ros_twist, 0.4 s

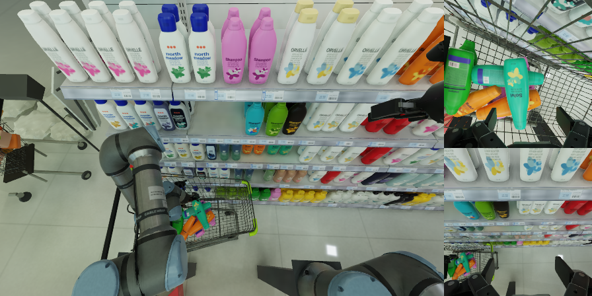R 371 -373 411, 47 -2 -88, 0 -100 2, 88. L 378 231 -461, -1 -29 -96, 43 -86 26, 88. Camera 68 2 755, 52 4 -85, 4 -100 -2

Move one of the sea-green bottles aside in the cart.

right_twist: {linear: {x: 0.000, y: 0.000, z: 0.000}, angular: {x: 0.00, y: 0.00, z: 0.00}}
right_gripper: {position: 0.088}
left_twist: {linear: {x: -0.031, y: -0.017, z: -0.066}, angular: {x: -0.05, y: 0.01, z: 0.05}}
left_gripper: {position: 0.088}
